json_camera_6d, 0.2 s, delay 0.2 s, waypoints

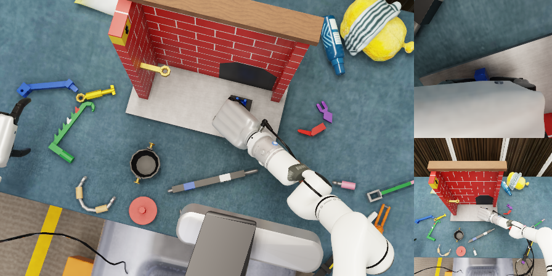R 68 -27 1360, 12 9 99, -83 -54 15, 21, tips -13 78 127, -11 123 133, -17 90 80, -35 89 75, -54 94 72. L -393 -30 1208, 51 -23 83, 10 -94 -32, 102, tips 20 37 128, 20 154 137, 24 86 78, 40 87 71, 58 93 65. Camera 1360, 0 -18 -98
{"right": {"position": [0.068, -0.027, 1.360], "rotation": [-0.552, 0.834, -0.012, -0.826, -0.545, 0.147], "gripper": 0.021, "thumb": [-0.013, 0.078, 0.127], "index": [-0.011, 0.123, 0.133], "middle": [-0.017, 0.090, 0.080], "ring": [-0.035, 0.089, 0.075], "little": [-0.054, 0.094, 0.072]}, "left": {"position": [-0.393, -0.030, 1.208], "rotation": [-0.857, -0.246, 0.453, 0.100, -0.942, -0.322], "gripper": 0.102, "thumb": [0.020, 0.037, 0.128], "index": [0.020, 0.154, 0.137], "middle": [0.024, 0.086, 0.078], "ring": [0.040, 0.087, 0.071], "little": [0.058, 0.093, 0.065]}}

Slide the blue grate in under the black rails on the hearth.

{"right": {"position": [0.068, -0.029, 1.350], "rotation": [-0.559, 0.829, -0.012, -0.822, -0.552, 0.143], "gripper": 0.027, "thumb": [-0.013, 0.079, 0.127], "index": [-0.011, 0.122, 0.133], "middle": [-0.017, 0.090, 0.080], "ring": [-0.035, 0.089, 0.075], "little": [-0.054, 0.094, 0.072]}, "left": {"position": [-0.393, -0.030, 1.208], "rotation": [-0.857, -0.246, 0.453, 0.100, -0.942, -0.322], "gripper": 0.102, "thumb": [0.020, 0.037, 0.128], "index": [0.020, 0.154, 0.137], "middle": [0.024, 0.086, 0.078], "ring": [0.040, 0.087, 0.071], "little": [0.058, 0.093, 0.065]}}
